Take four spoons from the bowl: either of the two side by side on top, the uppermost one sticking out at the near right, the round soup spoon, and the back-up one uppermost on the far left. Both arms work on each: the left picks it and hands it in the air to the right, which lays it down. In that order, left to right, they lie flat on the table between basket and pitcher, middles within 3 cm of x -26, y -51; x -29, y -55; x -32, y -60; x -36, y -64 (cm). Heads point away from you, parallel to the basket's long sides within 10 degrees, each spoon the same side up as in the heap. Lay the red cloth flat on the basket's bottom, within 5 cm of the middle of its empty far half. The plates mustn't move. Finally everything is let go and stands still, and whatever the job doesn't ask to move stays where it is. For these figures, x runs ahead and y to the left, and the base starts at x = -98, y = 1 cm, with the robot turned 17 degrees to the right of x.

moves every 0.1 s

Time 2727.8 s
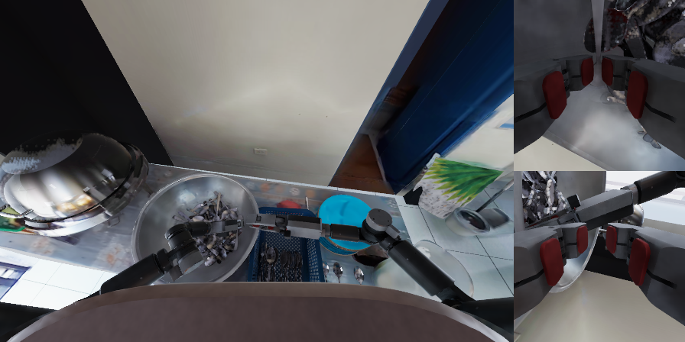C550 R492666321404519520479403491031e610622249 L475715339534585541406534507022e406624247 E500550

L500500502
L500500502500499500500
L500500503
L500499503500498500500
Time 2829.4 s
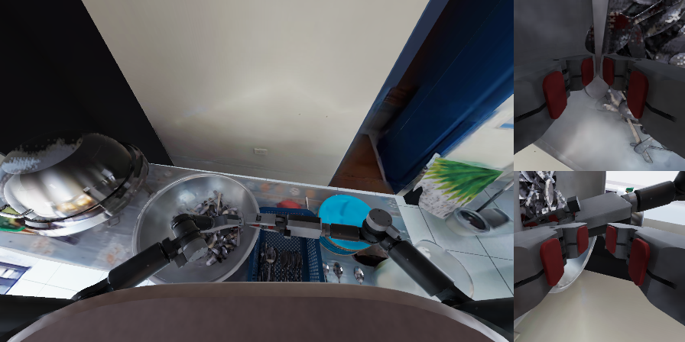C550 R492665322404519520479403491028e609622249 L476717339533588534407536495021e408622253 E500550

hold
R500501500500500500505
R500501500
R501500501
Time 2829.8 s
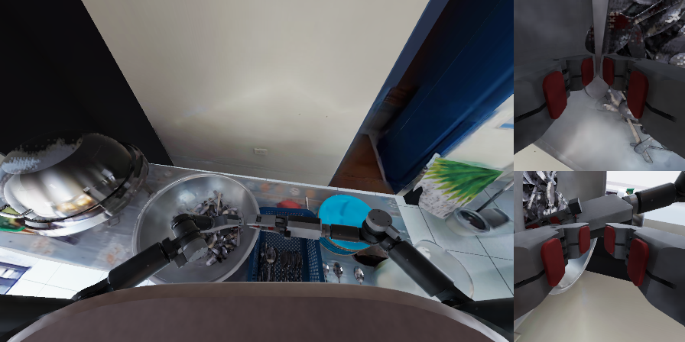C550 R492666321404519520479403491026e609622249 L476717339533588534407536495021e408622253 E500550

hold
R500500500500500500505
hold
hold
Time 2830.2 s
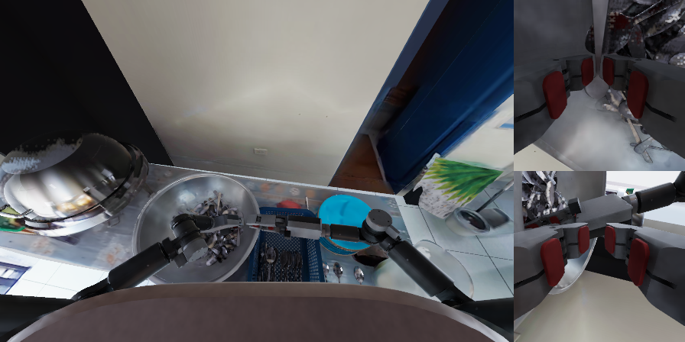C550 R492666321404519520479403491030e609622249 L476717339533588534407536495021e408622253 E500550

R500500500500500500505
hold
hold
R500500500500500500506
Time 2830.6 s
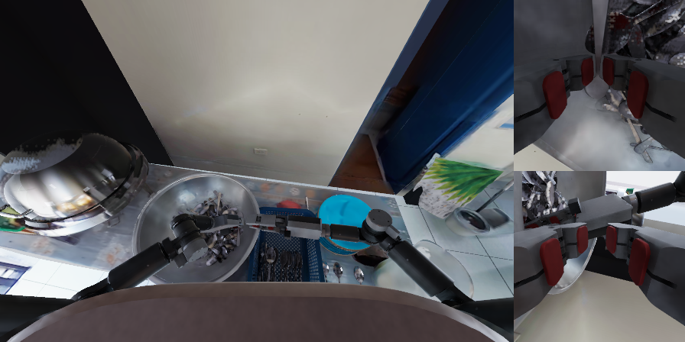C550 R492666321404519520479403491033e609622249 L476717339533588534407536495021e408622253 E500550

hold
hold
hold
hold
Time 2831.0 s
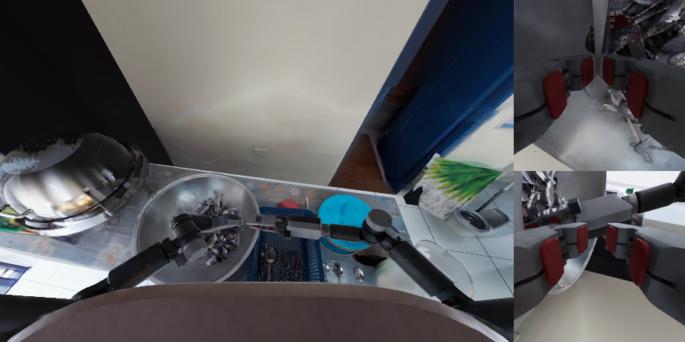C550 R492666321404519520479403491029e609622249 L476717339533588534407536495021e408622253 E500550

hold
hold
R500500500500500500505
hold
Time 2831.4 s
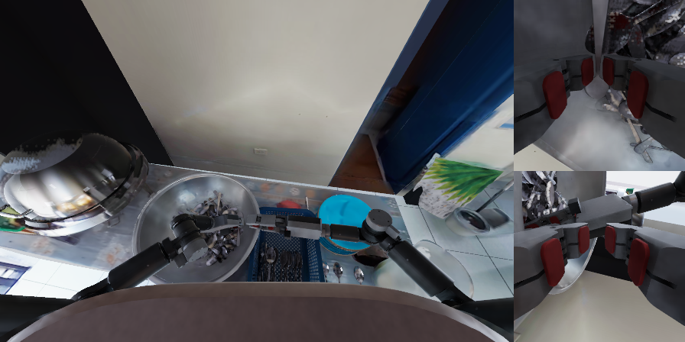C550 R492666321404519520479403491027e609622249 L476717339533588534407536495021e408622253 E500550

hold
R500501500500500500505
hold
hold
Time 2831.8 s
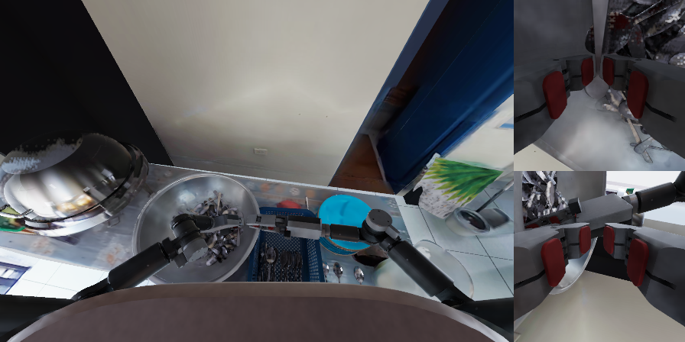C550 R492666321404519520479403491028e609622249 L476717339533588534407536495021e408622253 E500550

R500499500500500500505
hold
hold
hold
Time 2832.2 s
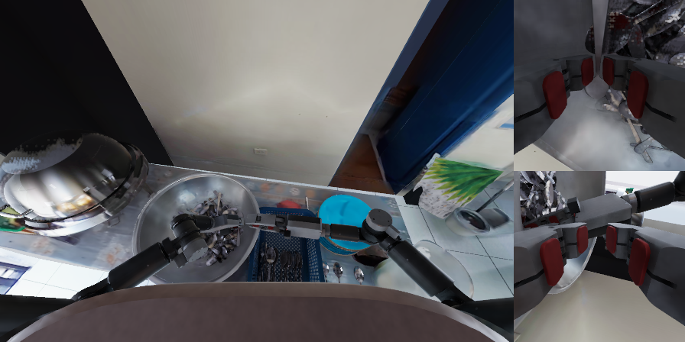C550 R492665321404519520479403491033e609622249 L476717339533588534407536495021e408622253 E500550

hold
hold
hold
hold
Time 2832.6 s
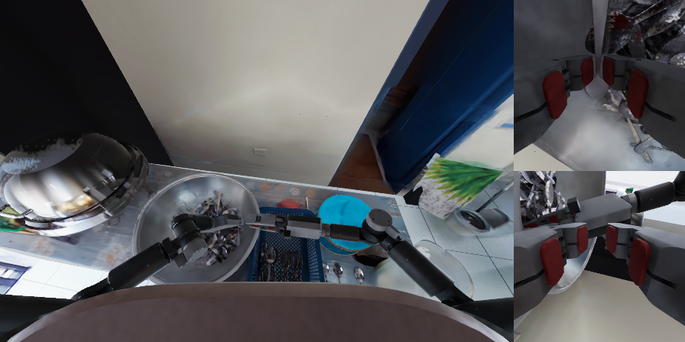C550 R492665321404519520479403491033e609622249 L476717339533588534407536495021e408622253 E500550

hold
hold
hold
hold
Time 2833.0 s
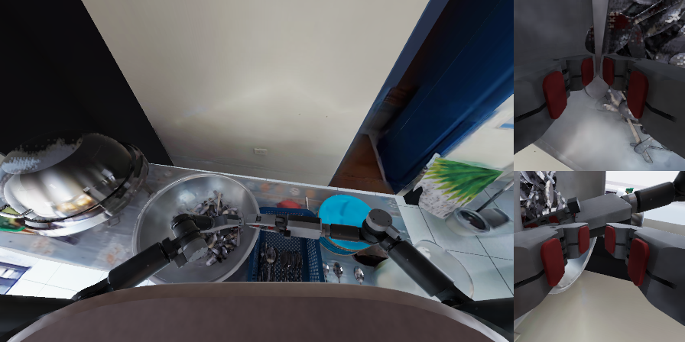C550 R492665321404519520479403491028e609622249 L476717339533588534407536495021e408622253 E500550

hold
hold
hold
hold
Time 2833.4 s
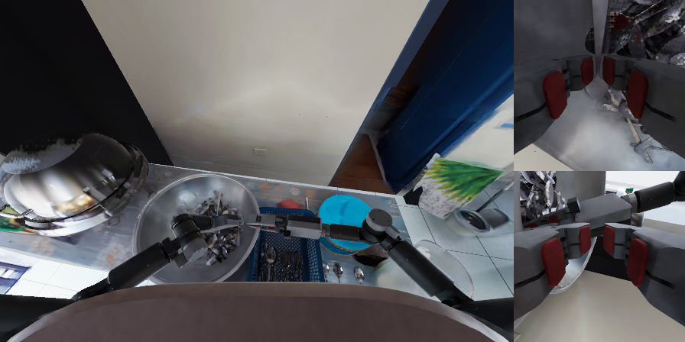C550 R492665321404519520479403491029e609622249 L476717339533588534407536495021e408622253 E500550

R500501500500500500506
hold
hold
R500500500500500500507
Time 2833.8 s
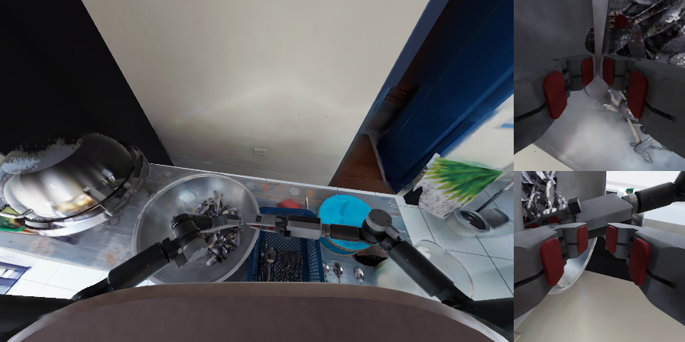C550 R492666321404519520479403491032e609622249 L476717339533588534407536495021e408622253 E500550

hold
hold
R500500500500500500506
hold
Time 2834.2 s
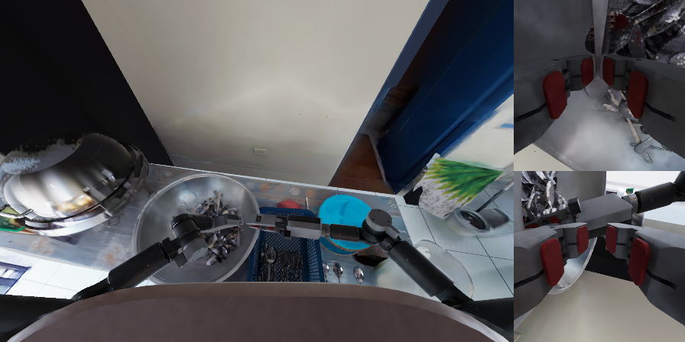C550 R492666321404519520479403491028e609622249 L476717339533588534407536495021e408622253 E500550

hold
hold
hold
hold
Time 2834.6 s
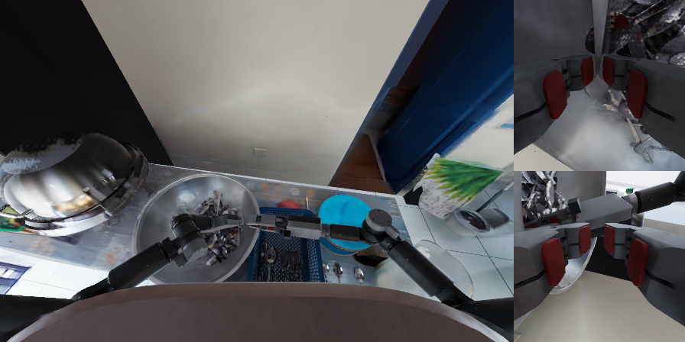C550 R492666321404519520479403491025e609622249 L476717339533588534407536495021e408622253 E500550

hold
hold
hold
hold
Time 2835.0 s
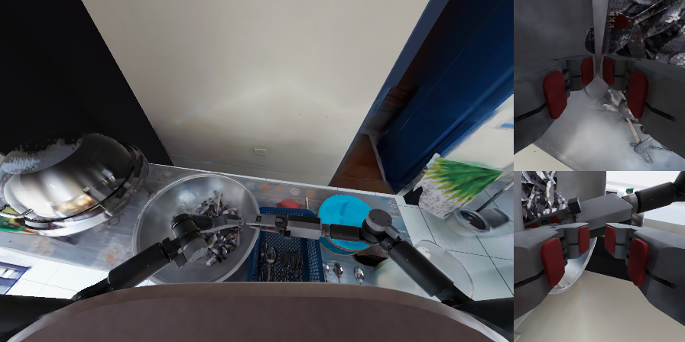C550 R492666321404519520479403491030e609622249 L476717339533588534407536495021e408622253 E500550

R500500500500500500505
hold
hold
R500500500500500500506
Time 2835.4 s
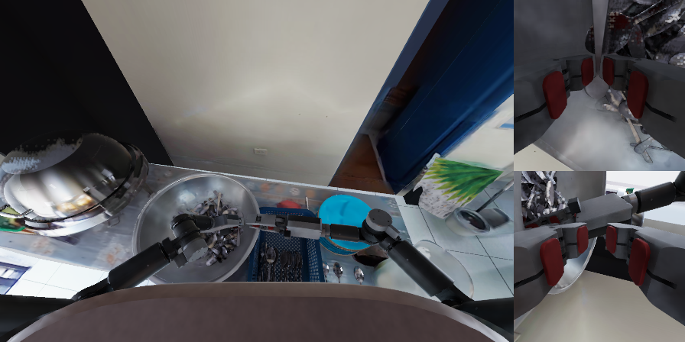C550 R492666321404519520479403491032e609622249 L476717339533588534407536495021e408622253 E500550

hold
hold
R501500500500500500506
hold
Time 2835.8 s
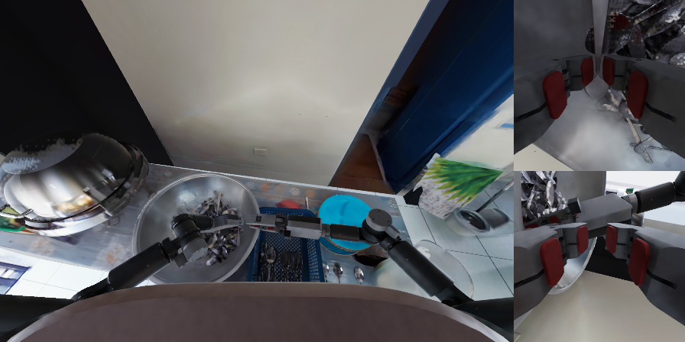C550 R492666321404519520479403491028e609622249 L476717339533588534407536495021e408622253 E500550

hold
R500500500500500500505
hold
hold
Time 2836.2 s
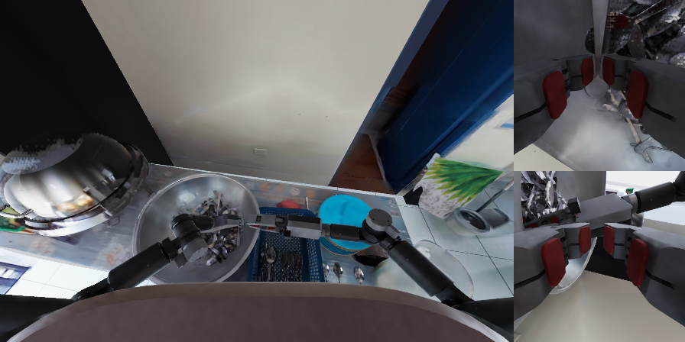C550 R492666321404519520479403491024e609622249 L476717339533588534407536495021e408622253 E500550

L500500500
hold
L500501500
hold
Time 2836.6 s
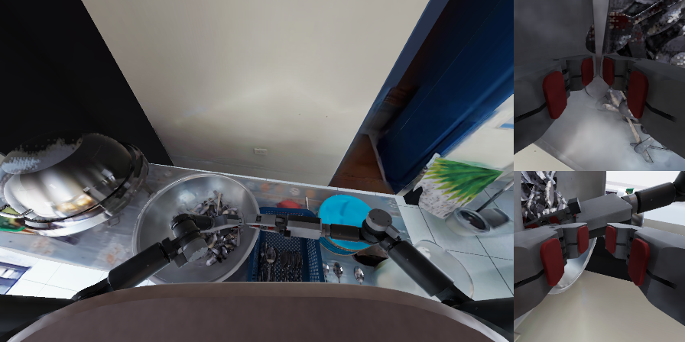C550 R492666321404519520479403491030e609622249 L476717339533588534407536495021e408622253 E500550

hold
L500501500
hold
R500500500500500500505 L501501501
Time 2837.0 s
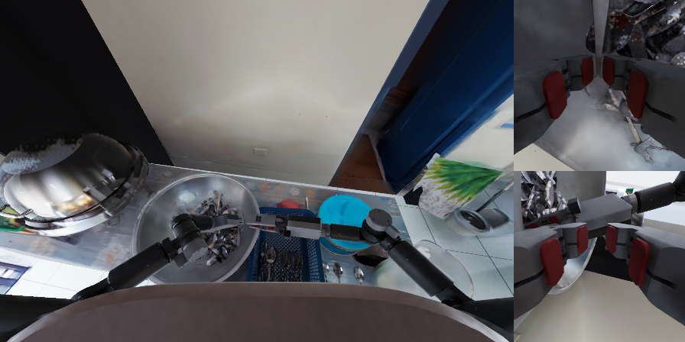C550 R492666321404519520479403491030e609622249 L476717339533588534407537495021e408622253 E500550

hold
L500500500
R500500500500500500505
hold
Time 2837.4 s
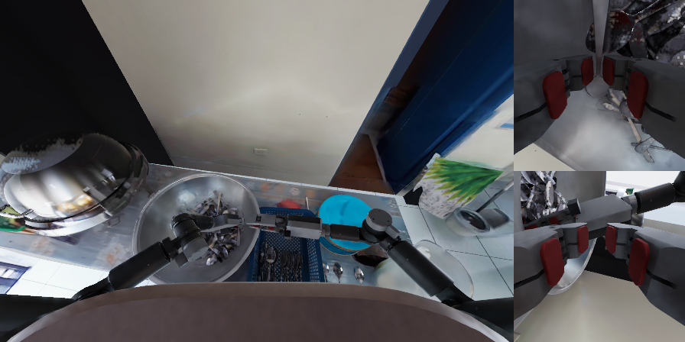C550 R492666321404519520479403491028e609622249 L476717339533588535407537496021e409622254 E500550

hold
R500500500500500500506
hold
hold
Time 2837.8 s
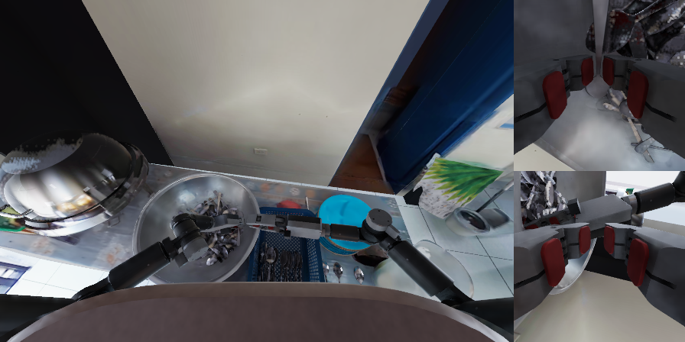C550 R492666321404519520479403491025e609622249 L476717339533588535407537496021e409622254 E500550

hold
hold
hold
hold
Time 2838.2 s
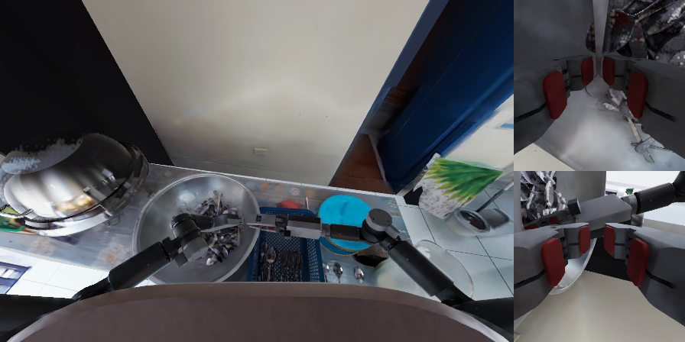C550 R492666321404519520479403491029e609622249 L476717339533588535407537496021e409622254 E500550

R500500500500500500506
hold
hold
R500500500500500500507
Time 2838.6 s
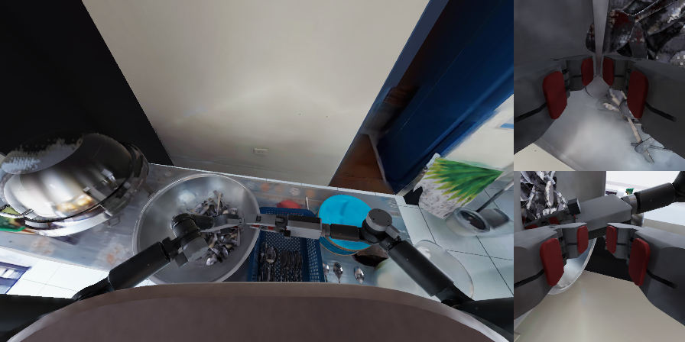C550 R492666321404519520479403491032e609622249 L476717339533588535407537496021e409622254 E500550

hold
hold
hold
hold
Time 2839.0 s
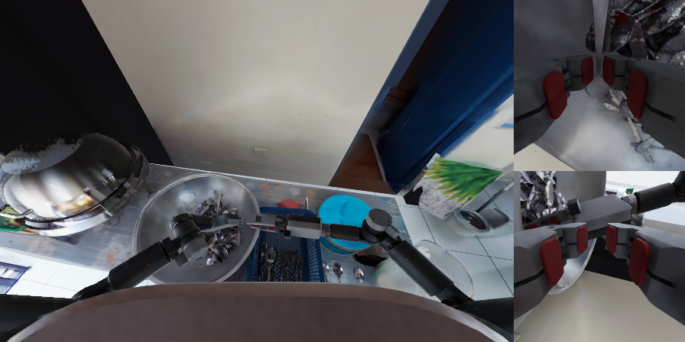C550 R492666321404519520479403491030e609622249 L476717339533588535407537496021e409622254 E500550

hold
hold
R500500500500500500505
hold
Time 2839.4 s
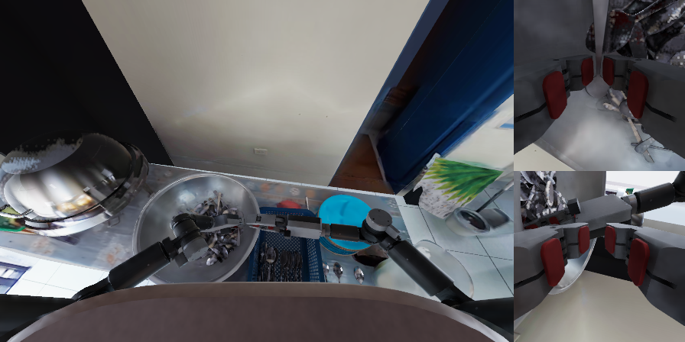C550 R492666321404519520479403491028e609622249 L476717339533588535407537496021e409622254 E500550

hold
R500500500500500500505
hold
hold
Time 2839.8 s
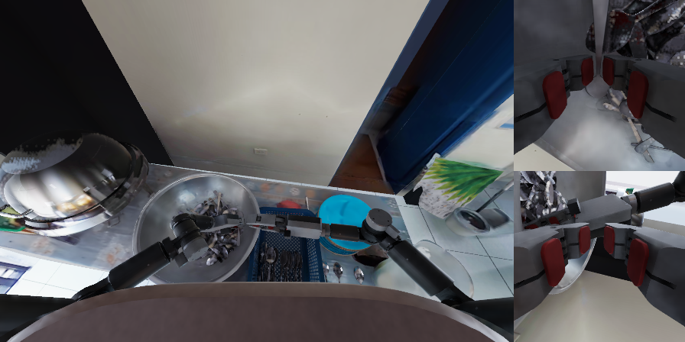C550 R492666321404519520479403491029e609622249 L476717339533588535407537496021e409622254 E500550

R500500500500500500506
hold
hold
R500501500500500500506
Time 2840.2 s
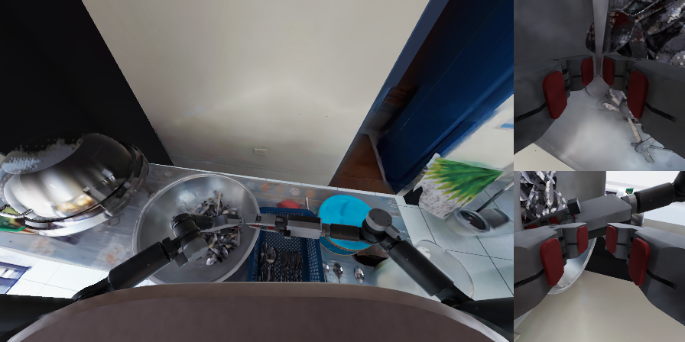C550 R492666321404519520479403491032e609622249 L476717339533588535407537496021e409622254 E500550

hold
hold
hold
hold
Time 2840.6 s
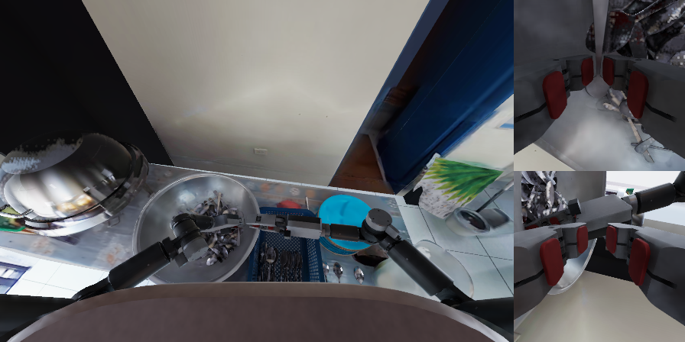C550 R492666321404519520479403491031e609622249 L476717339533588535407537496021e409622254 E500550

hold
hold
R501500500500500500506
hold
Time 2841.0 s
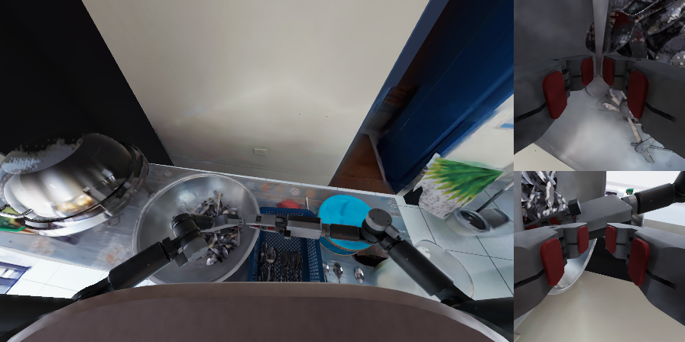C550 R492666321404519520479403491031e609622249 L476717339533588535407537496021e409622254 E500550

hold
R500500500500500500506
hold
hold
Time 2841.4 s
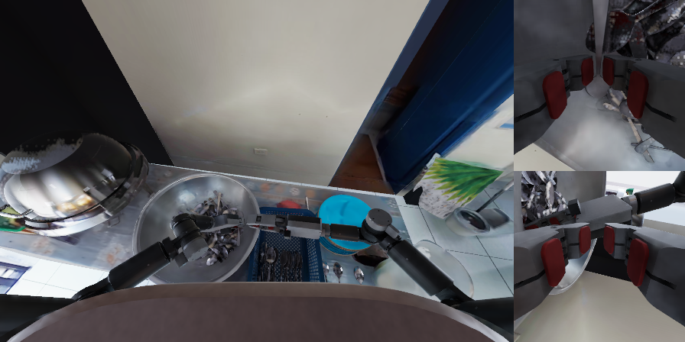C550 R492666321404519520479403491028e609622249 L476717339533588535407537496021e409622254 E500550

hold
hold
hold
hold
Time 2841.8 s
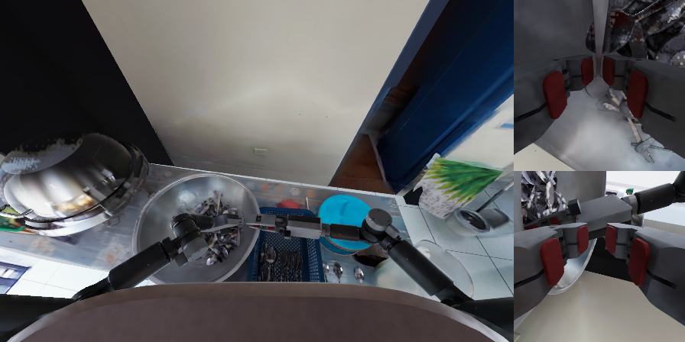C550 R492666321404519520479403491032e609622249 L476717339533588535407537496021e409622254 E500550

hold
hold
hold
hold
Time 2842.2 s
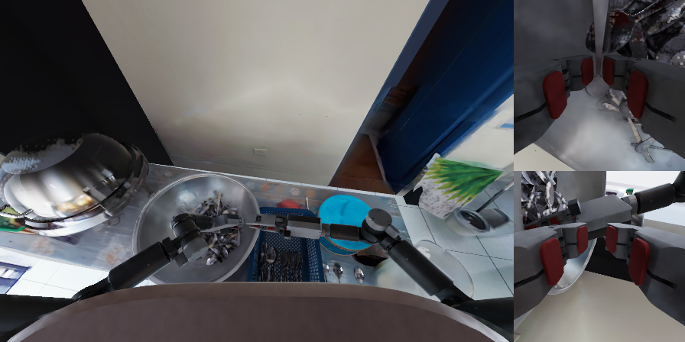C550 R492666321404519520479403491030e609622249 L476717339533588535407537496021e409622254 E500550

hold
hold
hold
hold
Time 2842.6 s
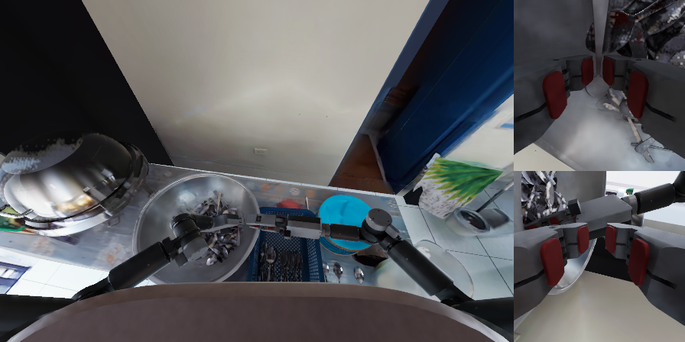C550 R492666321404519520479403491028e609622249 L476717339533588535407537496021e409622254 E500550

hold
R500500500500500500505
hold
hold
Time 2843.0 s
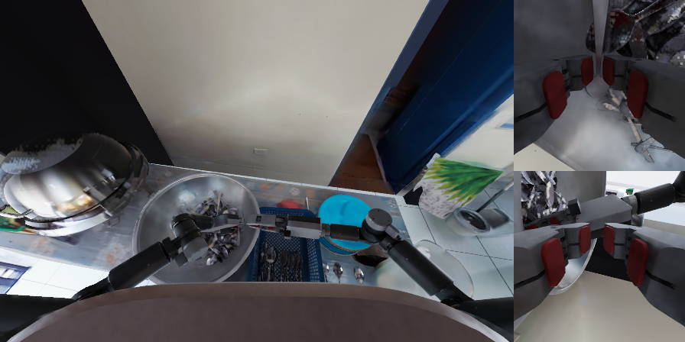C550 R492666321404519520479403491028e609622249 L476717339533588535407537496021e409622254 E500550

R500500500500500500505
hold
hold
hold
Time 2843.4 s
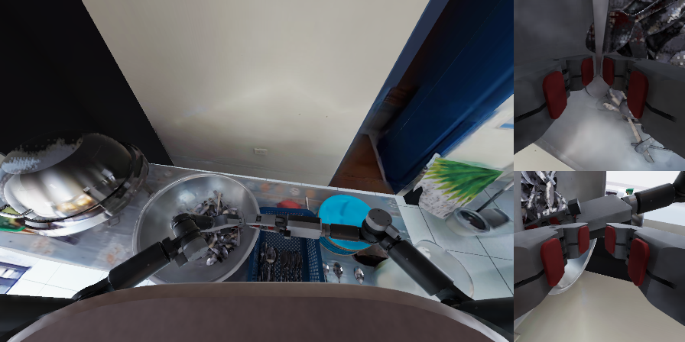C550 R492666321404519520479403491028e609622249 L476717339533588535407537496021e409622254 E500550

R500500500500500500505
hold
hold
R500500500500500500506
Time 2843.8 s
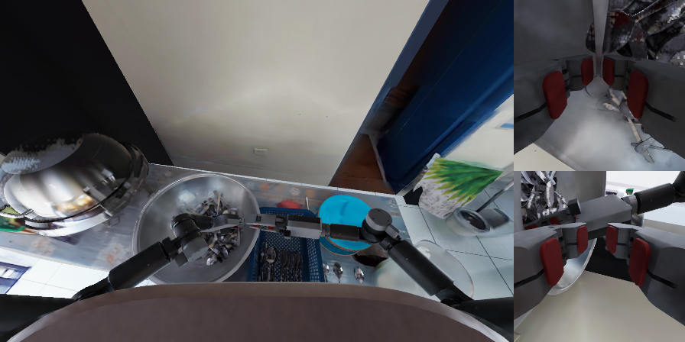C550 R492666321404519520479403491031e609622249 L476717339533588535407537496021e409622254 E500550

hold
hold
R500500500500500500506
hold
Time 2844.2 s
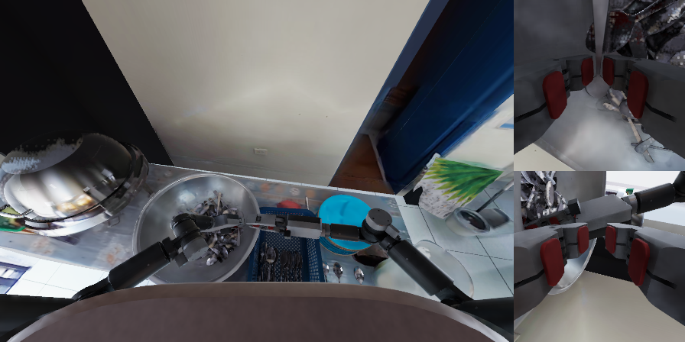C550 R492666321404519520479403491028e609622249 L476717339533588535407537496021e409622254 E500550

hold
R501500500500500500507
hold
hold
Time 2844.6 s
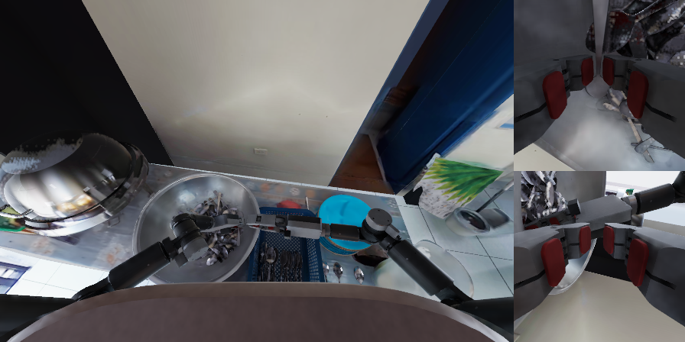C550 R492666321404519520479403491029e609622249 L476717339533588535407537496021e409622254 E500550

R500500500500500500506
hold
hold
hold
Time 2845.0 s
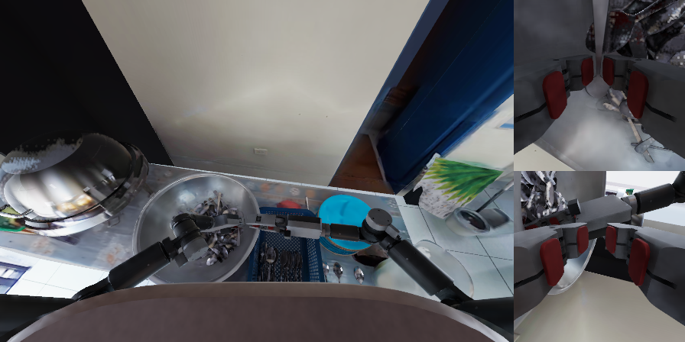C550 R492666321404519520479403491032e609622249 L476717339533588535407537496021e409622254 E500550

hold
hold
hold
R500501500500500500505
